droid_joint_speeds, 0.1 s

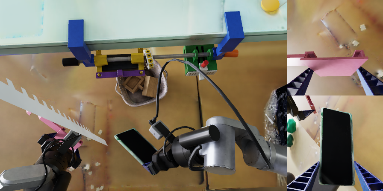R joints -52 -59 48 -131 -86 69 -51, 222 -26 181, -10 56 -82, 54 -66 -51, 80. L joints -50 89 -88 -145 15 67 34, 277 296 95, 49 6 -87, -57 -74 -37, 94. Camera 253 2 924, 24 0 -97, 0 -100 0

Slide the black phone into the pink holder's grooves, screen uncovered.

[-0.29, 0.27, -0.14, 0.26, -0.37, 0.09, 0.64, 0.62, 0.47, -0.02, -0.17, -0.03, -1.42, -0.05, -0.42, 0.49]
